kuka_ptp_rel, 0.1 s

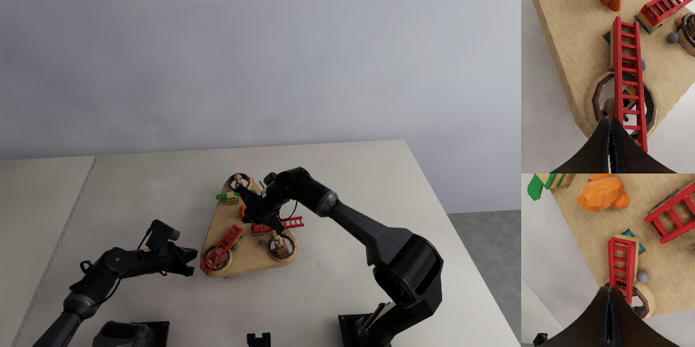R joints 39 96 -80 22 56 67, 269 9 223, 13 52 -84, -55 -67 -50, 0. L joints -8 56 -26 -48 45 50, 191 162 178, 39 -57 -72, -57 -77 30, 0. Camera -96 -35 887, 62 0 -79, -3 -100 -3

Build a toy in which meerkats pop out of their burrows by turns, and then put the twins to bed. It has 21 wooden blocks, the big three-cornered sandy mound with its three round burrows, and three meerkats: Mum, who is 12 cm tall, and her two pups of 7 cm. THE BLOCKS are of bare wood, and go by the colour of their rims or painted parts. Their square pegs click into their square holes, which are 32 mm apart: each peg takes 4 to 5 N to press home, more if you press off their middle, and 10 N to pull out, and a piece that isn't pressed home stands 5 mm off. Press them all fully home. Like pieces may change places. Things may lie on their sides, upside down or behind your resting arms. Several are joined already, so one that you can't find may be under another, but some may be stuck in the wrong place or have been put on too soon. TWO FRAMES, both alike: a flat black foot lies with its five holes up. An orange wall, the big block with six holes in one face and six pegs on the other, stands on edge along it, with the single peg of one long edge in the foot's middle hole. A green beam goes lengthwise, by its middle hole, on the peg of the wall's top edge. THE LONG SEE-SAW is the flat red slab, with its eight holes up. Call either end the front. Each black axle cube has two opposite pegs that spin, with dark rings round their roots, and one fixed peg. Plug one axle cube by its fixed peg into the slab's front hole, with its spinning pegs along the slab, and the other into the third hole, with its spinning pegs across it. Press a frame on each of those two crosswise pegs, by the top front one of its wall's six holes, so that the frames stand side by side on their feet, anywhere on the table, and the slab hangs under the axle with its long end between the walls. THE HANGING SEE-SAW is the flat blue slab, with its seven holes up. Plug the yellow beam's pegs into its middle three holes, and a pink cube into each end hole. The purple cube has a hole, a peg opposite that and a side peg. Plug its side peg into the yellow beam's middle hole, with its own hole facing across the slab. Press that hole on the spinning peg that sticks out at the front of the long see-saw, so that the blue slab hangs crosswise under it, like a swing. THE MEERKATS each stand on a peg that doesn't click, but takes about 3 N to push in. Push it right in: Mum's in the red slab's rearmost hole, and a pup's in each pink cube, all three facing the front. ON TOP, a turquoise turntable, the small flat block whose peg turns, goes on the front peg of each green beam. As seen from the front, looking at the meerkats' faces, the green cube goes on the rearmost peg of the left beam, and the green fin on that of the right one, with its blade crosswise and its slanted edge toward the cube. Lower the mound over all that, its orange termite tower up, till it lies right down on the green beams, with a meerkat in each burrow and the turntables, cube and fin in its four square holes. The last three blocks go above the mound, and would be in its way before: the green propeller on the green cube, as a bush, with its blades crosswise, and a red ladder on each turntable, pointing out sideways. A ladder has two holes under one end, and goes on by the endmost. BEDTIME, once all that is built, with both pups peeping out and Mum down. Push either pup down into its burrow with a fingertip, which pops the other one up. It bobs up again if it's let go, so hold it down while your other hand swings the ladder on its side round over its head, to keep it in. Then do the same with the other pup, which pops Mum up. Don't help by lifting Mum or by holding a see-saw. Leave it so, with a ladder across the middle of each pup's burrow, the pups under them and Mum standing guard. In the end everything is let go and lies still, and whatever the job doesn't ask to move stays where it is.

R: PTP_REL {A1 -3.04, A2 0.28, A3 -0.11, A4 2.08, A5 1.36, A6 -4.70}
L: PTP_REL {A1 -0.90, A2 0.73, A3 -1.20, A4 1.08, A5 0.37, A6 0.71}
